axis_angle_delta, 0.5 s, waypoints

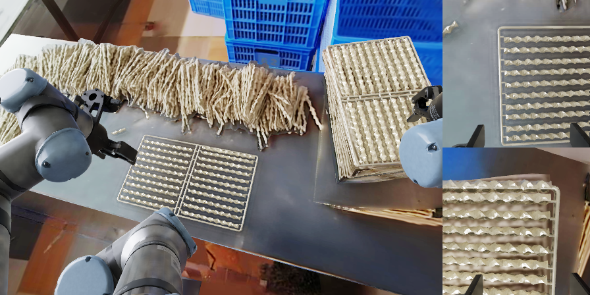R 434 -288 176, 9 0 -100, -96 -27 -9, 87. L 290 393 128, 6 -7 -100, -5 -100 7, 88. Camera 73 0 757, 41 20 -89, 22 -97 -11

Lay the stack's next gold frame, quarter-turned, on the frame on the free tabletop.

right position: -0.2 -1.0 0.1; rotation: 0.00 0.00 -1.00 1.5; gripper: 8.7
left position: 15.9 -1.4 9.5; rotation: 0.02 -0.04 -1.00 18.9
